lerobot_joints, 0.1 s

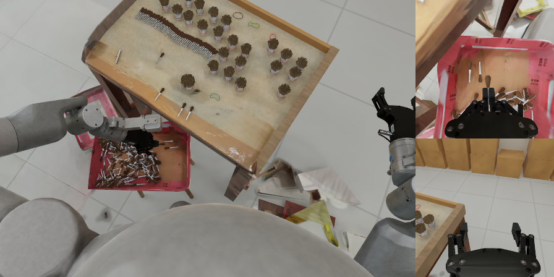R joints 11 11 0 -116 9 53 7, 568 -231 199, 95 15 -27, 16 -99 1, 69. L joints -77 88 124 -105 -44 6 -27, 293 312 -82, 26 -49 -83, -87 -48 1, 2. Camera 114 41 791, 29 13 -95, 42 -91 0
{"right_j1.pos": 11.4, "right_j2.pos": 11.2, "right_j3.pos": 0.2, "right_j4.pos": -116.0, "right_j5.pos": 9.3, "right_j6.pos": 52.7, "right_j7.pos": 7.3, "right_grip.pos": 100, "left_j1.pos": -76.8, "left_j2.pos": 88.4, "left_j3.pos": 123.7, "left_j4.pos": -105.2, "left_j5.pos": -43.5, "left_j6.pos": 5.6, "left_j7.pos": -27.2, "left_grip.pos": 2}

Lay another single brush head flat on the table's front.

{"right_j1.pos": 11.4, "right_j2.pos": 11.2, "right_j3.pos": 0.2, "right_j4.pos": -116.0, "right_j5.pos": 9.3, "right_j6.pos": 52.7, "right_j7.pos": 7.3, "right_grip.pos": 100, "left_j1.pos": -80.9, "left_j2.pos": 98.0, "left_j3.pos": 119.3, "left_j4.pos": -113.8, "left_j5.pos": -47.8, "left_j6.pos": 16.0, "left_j7.pos": -27.3, "left_grip.pos": 0}
